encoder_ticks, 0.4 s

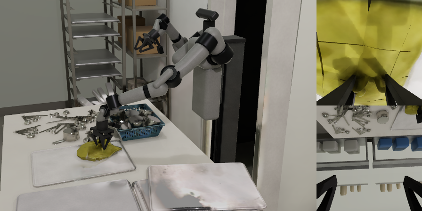R joints 44 71 121 -141 17 -68 -79, 275 -251 422, 77 3 -63, 0 100 6, 89. L joints -47 0 -40 -38 -69 -30 -64, 569 70 34, 10 8 -99, -56 83 1, 37. Camera 873 1698 840, -32 -88 -34, -94 34 0
2547,2851,3419,445,2238,1278,1149,89,1509,2050,1595,1617,1269,1701,1320,37

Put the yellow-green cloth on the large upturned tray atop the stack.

2547,2851,3419,445,2238,1278,1149,89,1400,2207,1420,1375,1544,1808,1213,0
